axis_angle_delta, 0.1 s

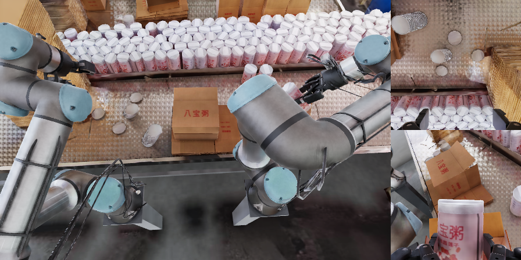R 309 -410 295, 1 64 -77, 86 -40 -32, 65. L 371 373 423, 50 1 -87, 0 100 1, 88. Camera -190 -13 1020, 47 0 -88, -5 -100 -2

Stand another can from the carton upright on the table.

right position: 1.5 -0.3 1.9; rotation: 0.53 -0.74 -0.41 8.6; gripper: 2.4
left gripper: 8.8
